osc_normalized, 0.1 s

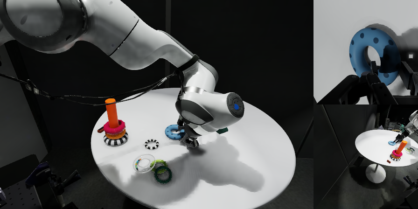R 679 -111 27, 17 65 -74, -21 -71 -68, 37. Camera 192 -493 508, 60 65 -47, 73 -68 -1

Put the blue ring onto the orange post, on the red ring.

[0.000, 0.000, 0.000, 0.000, 0.000, 0.000, 0.17]
